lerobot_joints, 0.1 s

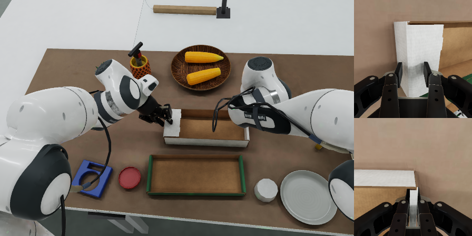R joints 29 20 -8 -115 -2 134 23, 551 -150 23, 0 -2 -100, 5 -100 2, 10. L joints -29 9 11 -129 -45 135 17, 510 163 64, -2 -47 -88, 1 -88 47, 37. Camera -4 16 949, 52 10 -85, 10 -99 -6
{"right_j1.pos": 29.2, "right_j2.pos": 20.2, "right_j3.pos": -7.6, "right_j4.pos": -115.2, "right_j5.pos": -1.5, "right_j6.pos": 133.7, "right_j7.pos": 22.9, "right_grip.pos": 11, "left_j1.pos": -29.2, "left_j2.pos": 9.2, "left_j3.pos": 11.2, "left_j4.pos": -129.1, "left_j5.pos": -45.1, "left_j6.pos": 135.2, "left_j7.pos": 17.0, "left_grip.pos": 43}

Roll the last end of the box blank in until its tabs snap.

{"right_j1.pos": 30.2, "right_j2.pos": 22.4, "right_j3.pos": -8.5, "right_j4.pos": -113.5, "right_j5.pos": -3.8, "right_j6.pos": 133.0, "right_j7.pos": 25.3, "right_grip.pos": 0, "left_j1.pos": -34.7, "left_j2.pos": 10.7, "left_j3.pos": 11.7, "left_j4.pos": -127.8, "left_j5.pos": -26.8, "left_j6.pos": 140.0, "left_j7.pos": -2.0, "left_grip.pos": 32}
